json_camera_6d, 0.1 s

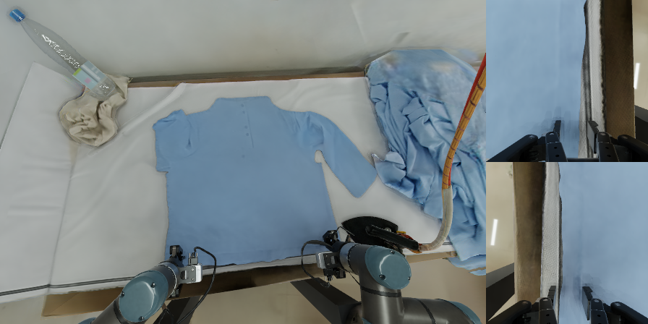R 282 305 716, -5 29 96, -8 -95 29, 38. L -203 338 680, -5 29 96, 8 96 -29, 38. Camera 782, 5 -29 -96
{"right": {"position": [0.282, 0.305, 0.716], "rotation": [-0.996, 0.058, -0.074, -0.077, -0.955, 0.287], "gripper": 0.038}, "left": {"position": [-0.203, 0.338, 0.680], "rotation": [0.996, -0.059, 0.074, 0.078, 0.955, -0.286], "gripper": 0.038}}

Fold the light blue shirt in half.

{"right": {"position": [0.282, 0.306, 0.719], "rotation": [-0.996, 0.059, -0.074, -0.078, -0.955, 0.286], "gripper": 0.039}, "left": {"position": [-0.204, 0.339, 0.683], "rotation": [0.996, -0.059, 0.074, 0.078, 0.955, -0.285], "gripper": 0.039}}
